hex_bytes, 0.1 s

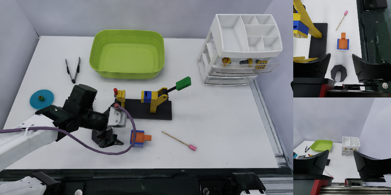R 301 222 153, -7 -12 99, 100 -3 6, 91. L -71 604 198, 84 54 -3, -4 0 -100, 81. Camera 704, 2 87 49, 100 -3 0

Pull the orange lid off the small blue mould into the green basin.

8008008008008008000007ED7FB81F80680380D1FC
